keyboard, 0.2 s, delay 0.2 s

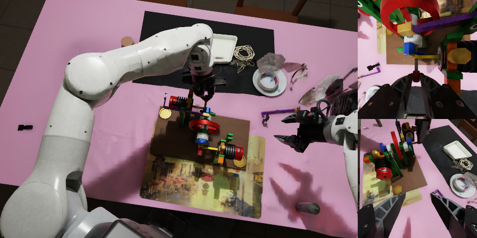R 338 754 223, -48 84 27, 48 -1 88, 56. L 101 814 368, 17 96 -22, -96 21 18, 14. Camera 960, 0 95 33, 100 0 0

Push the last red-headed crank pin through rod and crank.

R> x1 L> d1 r3 x14
